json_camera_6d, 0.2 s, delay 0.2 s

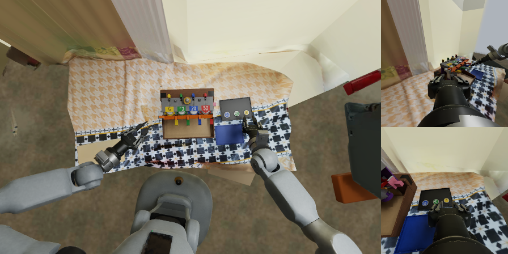R 287 -52 1052, 2 -63 78, 100 2 0, 37. L -181 -10 899, 65 -64 42, 72 69 -7, 23. Camera 1082, 0 -11 -99
{"right": {"position": [0.287, -0.052, 1.052], "rotation": [0.014, -0.775, -0.632, 1.000, 0.022, -0.004], "gripper": 0.037}, "left": {"position": [-0.181, -0.010, 0.899], "rotation": [0.243, -0.345, -0.907, 0.722, 0.689, -0.069], "gripper": 0.023}}

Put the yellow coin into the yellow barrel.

{"right": {"position": [0.287, -0.053, 1.058], "rotation": [0.014, -0.778, -0.628, 1.000, 0.022, -0.004], "gripper": 0.038}, "left": {"position": [-0.181, -0.010, 0.899], "rotation": [0.243, -0.346, -0.906, 0.721, 0.689, -0.069], "gripper": 0.022}}
